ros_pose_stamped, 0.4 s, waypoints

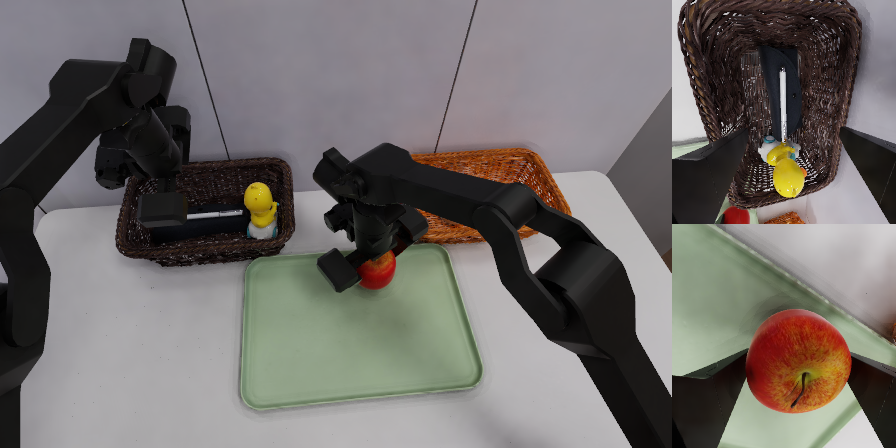R 410 -80 46, 3 -9 -100, 49 -87 9, 77. L 525 225 165, 28 -2 -96, 96 -1 28, 85. Camera 54 25 667, 59 -6 -80, -11 -99 0
right_pose: {position: {x: 0.4099, y: -0.0801, z: 0.0460}, orientation: {x: 0.966, y: 0.253, z: 0.005, w: 0.047}}
right_gripper: {position: 0.0770}
left_pose: {position: {x: 0.5252, y: 0.2249, z: 0.1651}, orientation: {x: 0.705, y: 0.694, z: 0.094, w: 0.106}}
left_gripper: {position: 0.0850}

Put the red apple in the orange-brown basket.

right_pose: {position: {x: 0.4098, y: -0.0810, z: 0.0505}, orientation: {x: 0.966, y: 0.253, z: 0.003, w: 0.047}}
right_gripper: {position: 0.0663}
left_pose: {position: {x: 0.5253, y: 0.2251, z: 0.1648}, orientation: {x: 0.706, y: 0.694, z: 0.094, w: 0.106}}
left_gripper: {position: 0.0860}
